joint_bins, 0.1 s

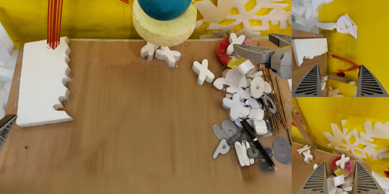R joints -74 -49 -4 -116 63 -64 -12, 629 -257 123, 71 23 -66, 31 -95 0, 87. L joints 128 -18 -10 -167 -95 19 53, 434 252 263, 93 1 -36, 36 1 93, 119. Camera 269 3 613, 41 1 -91, 0 -100 -1

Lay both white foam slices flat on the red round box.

done
